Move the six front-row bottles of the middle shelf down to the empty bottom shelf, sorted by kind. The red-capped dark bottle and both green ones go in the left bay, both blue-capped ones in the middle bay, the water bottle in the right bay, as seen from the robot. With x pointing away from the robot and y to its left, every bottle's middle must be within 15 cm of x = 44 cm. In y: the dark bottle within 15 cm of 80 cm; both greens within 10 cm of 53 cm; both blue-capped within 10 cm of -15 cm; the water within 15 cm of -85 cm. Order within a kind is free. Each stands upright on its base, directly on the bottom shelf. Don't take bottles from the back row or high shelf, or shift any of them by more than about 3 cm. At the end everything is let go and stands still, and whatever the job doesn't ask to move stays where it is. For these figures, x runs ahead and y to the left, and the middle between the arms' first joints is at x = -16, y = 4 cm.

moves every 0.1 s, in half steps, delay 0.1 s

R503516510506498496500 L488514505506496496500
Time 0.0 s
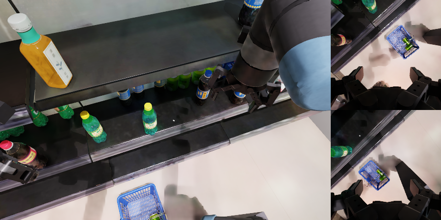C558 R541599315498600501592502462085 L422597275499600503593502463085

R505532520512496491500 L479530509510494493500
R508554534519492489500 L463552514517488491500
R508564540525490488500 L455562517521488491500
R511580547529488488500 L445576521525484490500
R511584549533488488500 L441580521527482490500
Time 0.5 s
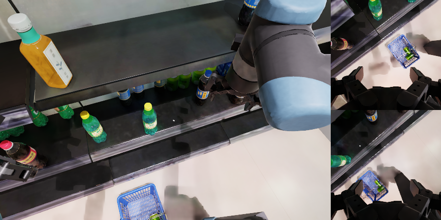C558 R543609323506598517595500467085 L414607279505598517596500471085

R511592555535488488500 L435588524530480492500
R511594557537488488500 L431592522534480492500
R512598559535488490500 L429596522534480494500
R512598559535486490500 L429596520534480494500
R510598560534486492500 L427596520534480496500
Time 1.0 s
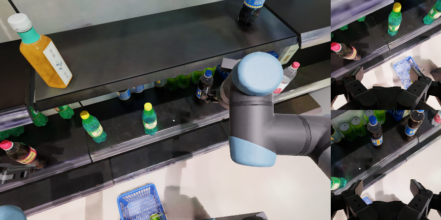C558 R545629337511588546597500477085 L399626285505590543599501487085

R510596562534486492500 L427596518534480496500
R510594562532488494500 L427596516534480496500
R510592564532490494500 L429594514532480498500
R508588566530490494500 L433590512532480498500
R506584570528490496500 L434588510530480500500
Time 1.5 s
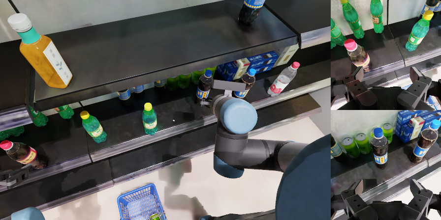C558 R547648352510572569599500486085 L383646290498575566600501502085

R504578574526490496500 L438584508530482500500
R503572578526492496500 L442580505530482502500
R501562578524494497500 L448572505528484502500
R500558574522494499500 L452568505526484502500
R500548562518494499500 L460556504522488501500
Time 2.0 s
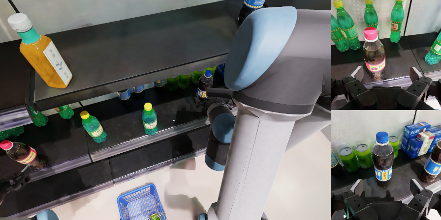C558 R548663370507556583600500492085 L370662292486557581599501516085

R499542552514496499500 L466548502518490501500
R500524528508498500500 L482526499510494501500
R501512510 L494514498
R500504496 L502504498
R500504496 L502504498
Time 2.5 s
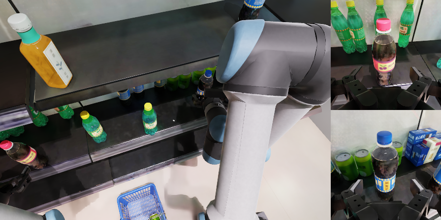C558 R548668377505550587600500494085 L365668293482549585598501520085

R500504496 L502504498
R500504496 L502504498
R500504496 L502502498
R500504498
hold
L502504498
L502504498
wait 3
R499506516 L491508523
R498512534 L483514545
R498520560 L476520570
R500524574 L476524576
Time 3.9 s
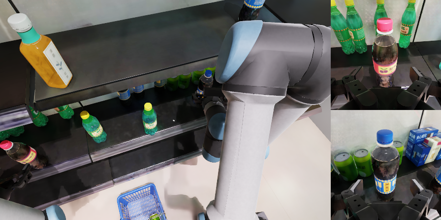C558 R547670381505550586600500494085 L363670299482550585598501521085

R501524578 L480524575
R502520572 L484524571
R501516554 L491518555
R500512542 L492516543
R499508524500500500460 L497510524500502498460
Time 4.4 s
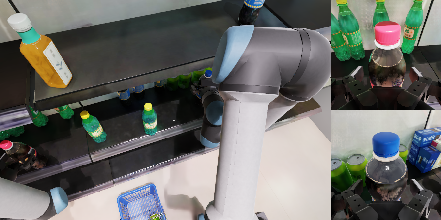C558 R548675396505550586600500494085 L359674313482550585598501521085

R499504516500500500460 L499508516500502498460
R498502508500500500460 L500504508498500498460
R498500506500500500460 L498504504498500500460
R498498504500500500460 L500502502498500500460
R498498502500500500460 L500500500500500500460
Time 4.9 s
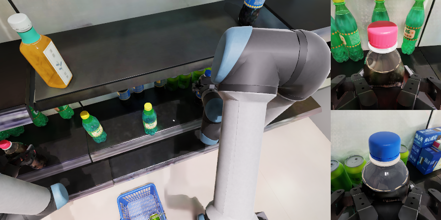C558 R548675398505551586600500494060 L359675315483550585598500520059

R498486502500500500460 L500488500500500500460
R498474502 L500478500
R498462502 L500466502
R498456502 L500462500
R498466502 L500470500
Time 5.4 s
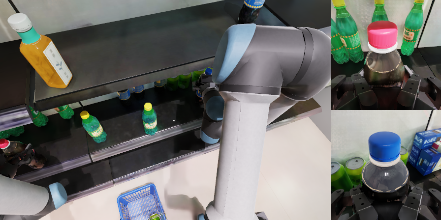C558 R548672398505551586600500494060 L359671315483551585598500520059

R498478502 L500484500
R498490502 L498494502
R498490502 L498494502
R498492500 L498494502
R500494500 L500494502
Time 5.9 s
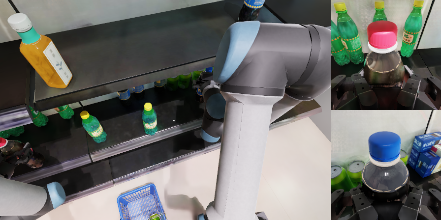C558 R548669398505551586600500494060 L359670315483551584598500520059

R500496500 L500494502
R500496502 L500494500
L498496500
L498496502
L498496502
L500496500
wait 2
L500496502
L500496502
R495494476500502500490 L499490478
R487490455500504500490 L499484454500498500490
R479486421500508500490 L498482424502496500490
R475486407500508500490 L497484414502494502490
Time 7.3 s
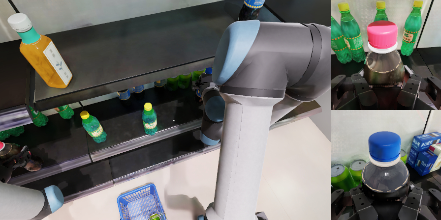C558 R546667391507551586600500492059 L359668308482551584598500521059

R469490388500510500490 L494492400502494502490
R465492382500510500490 L492496396500494502490
R462498372500510500490 L486514397500494500490
R460500370500510500490 L484528401500492500490
R458512370500510500490 L477552415500492500490
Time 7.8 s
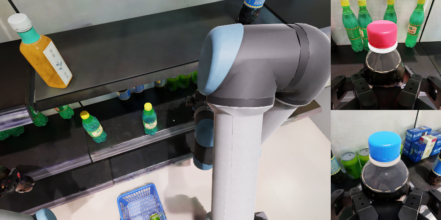C558 R539665365514550586599500484059 L357669286478550584597500526059

R456524372498510500490 L474566427500492500490
R455546378498508500490 L465586446500492500490
R453558385498506500490 L461596454500492500490
R450580403 L456608465500492500490
R449592415 L454614471500492500490
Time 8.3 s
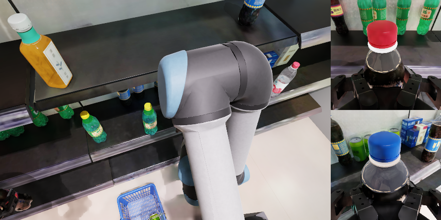C558 R528674339519549585598501478059 L349688274472550582595500532059

R448608435 L453620479500492500490
R447616443 L451624483500492500490
R449626459498498498490 L449626489500492500490
R450632465498494498490 L448628493500492500490
R457640481498490498490 L446630499500492500490
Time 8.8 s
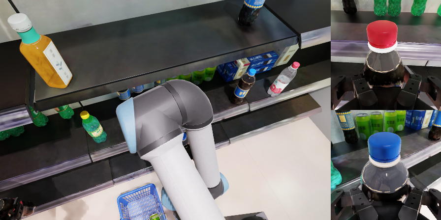C558 R516699329518550585598501479059 L338715271467550580593500538059

R461646488498488498490 L446630503500490500490
R468650504498486498490 L444628509500490500490
R469650510498486498490 L443626515500490500490
R470646528498484498490 L439620524500492500490
R470644538498484498490 L440616532500492498490
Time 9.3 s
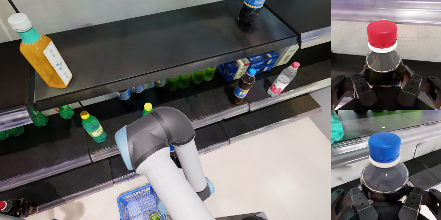C558 R507730330508549587599501490059 L325743274461550578590501544059

R473638554498482498490 L438604540500492498490
R473634560498484498490 L441596548498492498490
R474626570498484498490 L441586552498494500490
R472622572496486498490 L443582553500494500490
R476612574496486498490 L447574553500494500490
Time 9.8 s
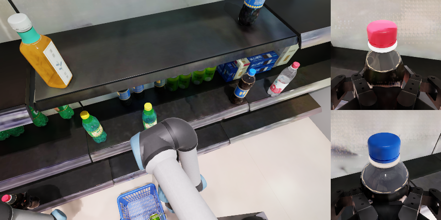C558 R499758346497549587600501503059 L310763284457550575587501549059

R478606571498486498490 L451570551500494498490
R484594563498488498490 L461562544
R487588555498490498490 L466560540500496500490
R496570532 L482552527
R501562516 L491550517
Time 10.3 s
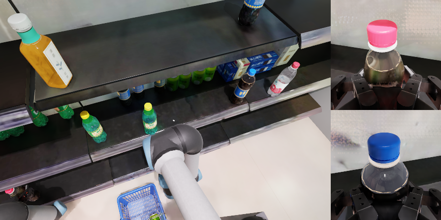C558 R494776361489549586599500512059 L301776294454550574585501552059

R506546498 L500538504
R506538494 L502530502
R508524492 L504516502
R508516494 L504510502
R508512492 L504504500
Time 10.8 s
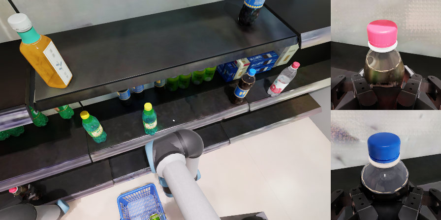C558 R494781362490549586599500512059 L301782295454550574585501553059

R506510492 L502504500
R506510492 L502504500
R506510492
R506510494 L504504500
R506510494 L504504500
R504508494
R504506494
R504506496
R504506496
R504506496
R504506496
R504506496
R502504496
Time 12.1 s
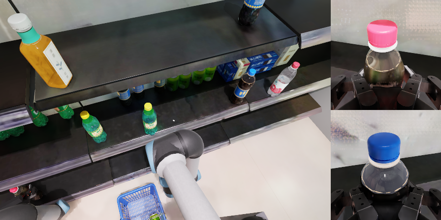C558 R494782361490550586599500512059 L301782295454550574585501552059

R502502498
hold
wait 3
R500502498500500500526 L500498500500500500526
R500502498500500500526 L500498500500500500526
R502500494500500500526 L502498496500500500526
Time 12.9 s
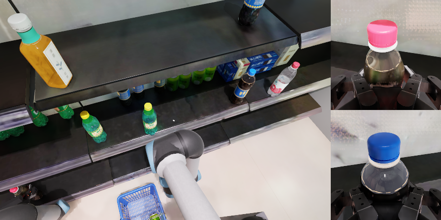C558 R494783361490550586599500512065 L301782294454550573585501552063

R502498492500500500520 L502496494500500500522
R503494476500500500508 L511492479500500500510
R504490462 L516486467
R506482434 L529480444
R505476422 L536476432
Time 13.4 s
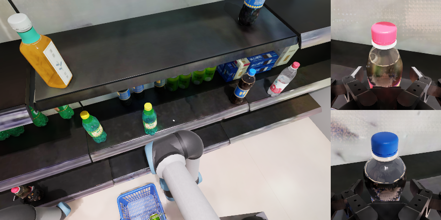C558 R496782354490551586599500512085 L305781289454550574585500552085

R520466427496500500500 L550462433500502500500
R535460444494500500500 L557448445498504498500
R556450469490500499500 L566432462498508498500
R567446480488498499500 L568424470496508498500
R580440497486498499500 L575416480496510498500
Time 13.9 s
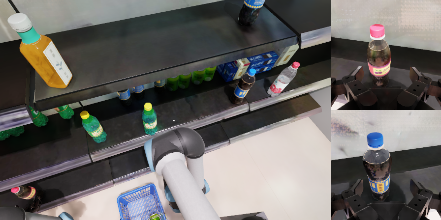C558 R505773342490556583599499512085 L319770278458551575587500549085

R586438503484500499500 L579410487494512498500
R595432514484500497500 L584404495494514498500
R599428516484500497500 L586400501494514498500
R603424522484500499500 L591396507496514496500
R605422522484500499500 L593396511496516496500
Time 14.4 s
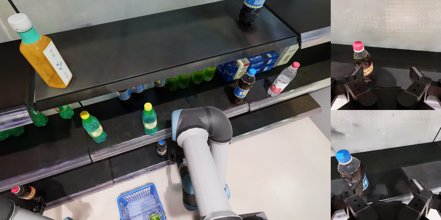C558 R526759343491566574599500513085 L338749276466556576591500540085

R608420526486500499500 L593394515494518498500
R610418524488500499500 L593394517494518498500
R610414524492500498500 L593392523494518498500
R609412520492500498500 L594392527496516498500
R607406518 L594392535496518500500
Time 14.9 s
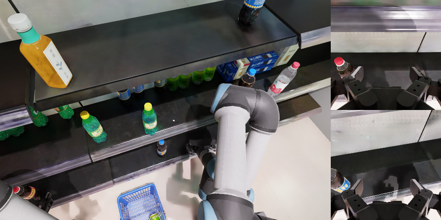C558 R550741348491573568599500513085 L360726280478559577596500528085

R605402516498502500500 L592394539496518500500
R597394516504504500500 L593398549498518500500
R591390519508506502500 L591400555500518500500
R582386525512508501500 L592404565502518500500
R576382532512510501500 L590404571502518500500
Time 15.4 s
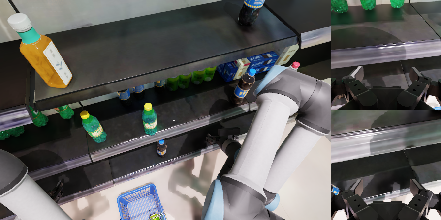C558 R572717352493571570600500509085 L381703291489560579599501514085

R567382542514512499500 L591412575504516500500
R563382546516512501500 L591414575506514500500
R555388553518512501500 L591420575506514500500
R551390555516512501500 L589422575506512500500
R545396557516512499500 L584428571506512500500
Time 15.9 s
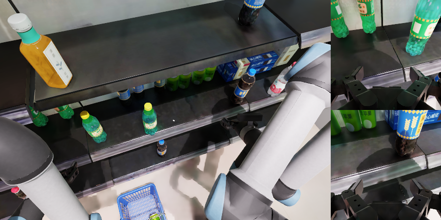C558 R585692362500562578600500500085 L401685308498556583600500502085

R544398560516512499500 L580432569508510500500
R537408556516512499500 L574438564508510500500
R533416552514510499500 L568444558508508500500
R525432543512508499500 L555454547506506500500
R520442537510506499500 L544462539504504500500
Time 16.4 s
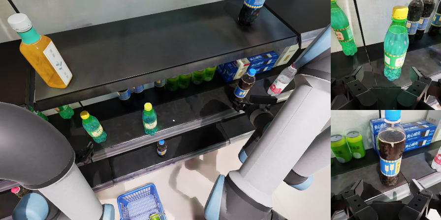C558 R594672374507553585600500492085 L417671322504551586600500495085

R509466521506504500500 L523480523
R505484512 L511490509
hold
hold
hold
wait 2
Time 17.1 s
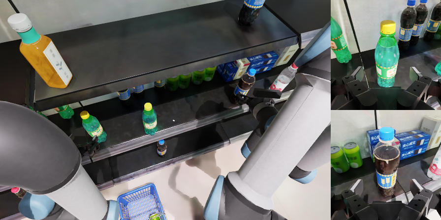C558 R595668377509551586599500490085 L420668325505550586600500494085

hold
R503504522 L501506514
R507510544 L504512526
R508518570 L507520554
R508526576 L508526570
R506526576 L507528578
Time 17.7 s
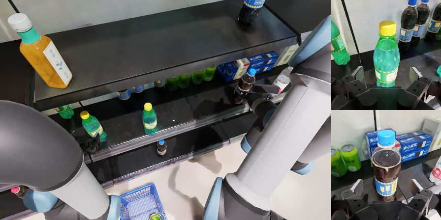C558 R596671387509550586599500490085 L421671333505550587600500494085

R506526570 L504526570
R505520554 L503520554
R504520540 L504518542
R501514522500500500460 L503514524500500500460
R501512514500500500460 L503512514500500500460
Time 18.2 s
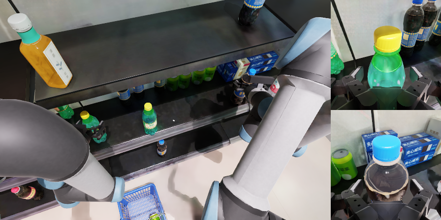C558 R598674399509550586599500490083 L422674345505550587600500494084

R500508506500500500460 L500508506498500500460
R500508502498500502460 L500506504498502500460
R498506500498500502460 L500504502498502500460
R498506498498500502460 L500502500500500500460
R498494498498500500460 L500490500500500500460
